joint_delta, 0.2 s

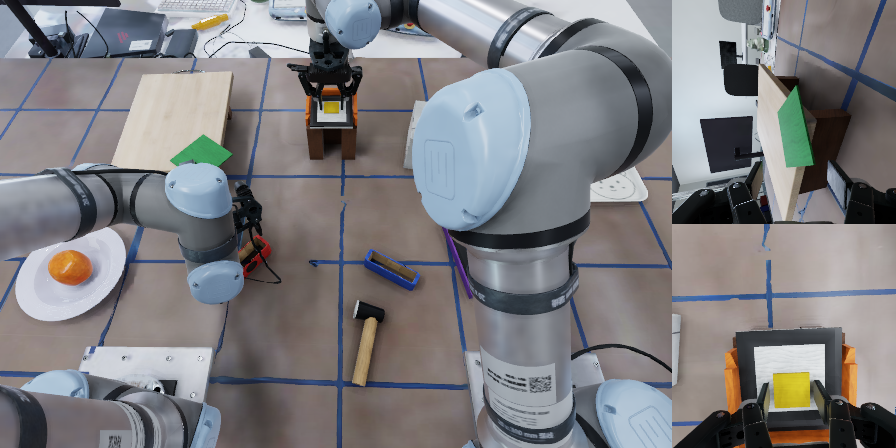R joints 112 -49 61 -103 -90 -159, 661 27 140, -1 0 -100, -1 100 0, 44. L joints -102 -91 -135 -158 -124 256, 435 296 144, 85 39 -34, -31 -14 -94, 62. Camera 4 -2 725, 49 2 -87, 2 -100 -1

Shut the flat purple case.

R500494486519500500500 L500500500500500500499
